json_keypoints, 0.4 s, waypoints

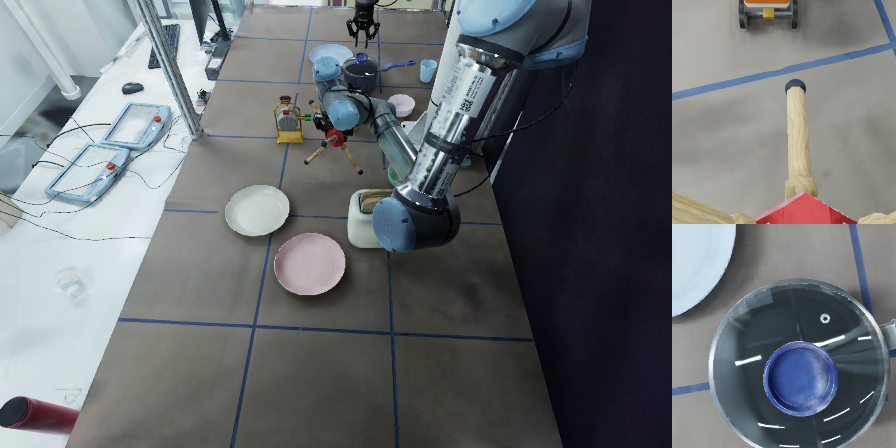R 308 -371 217, 1 1 -100, -98 20 -1, 40. L 396 165 173, -9 -24 -97, -96 27 3, 65. Camera 371 1121 1008, 1 -57 -82, -100 -4 1
{"right": {"points": [306.3, -371.8, 337.3, 336.9, -377.0, 217.6, 278.4, -365.0, 217.0]}, "left": {"points": [406.7, 194.5, 288.9, 354.7, 176.7, 174.1, 436.3, 153.9, 172.0]}}

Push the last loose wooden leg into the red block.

{"right": {"points": [305.9, -372.2, 337.0, 335.9, -377.8, 217.2, 277.1, -366.4, 216.9]}, "left": {"points": [402.4, 213.3, 222.0, 372.4, 191.4, 105.8, 414.9, 179.1, 105.6]}}
